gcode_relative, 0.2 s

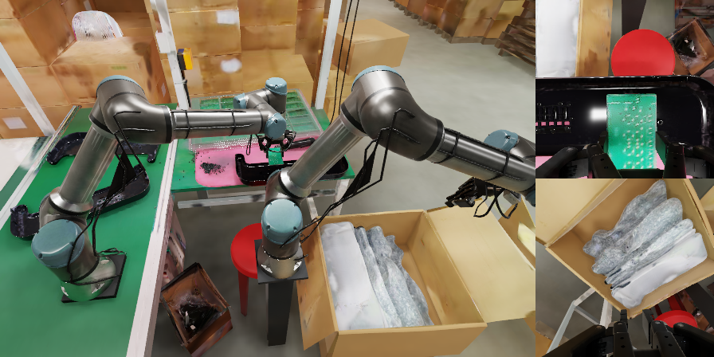R 83 -912 913, 29 33 -90, -75 66 0, 22. L 421 -342 895, 0 0 -100, 1 100 0, 59. Camera -503 -207 1670, 71 -8 -70, -11 -99 0

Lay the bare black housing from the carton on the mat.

T1 G91 G1 X0.0 Y0.0 Z0.0 A0.0 B0.0 C0.0 S22.3
T2 G91 G1 X-3.1 Y-23.9 Z-28.7 A0.0 B0.0 C0.4 S19.0
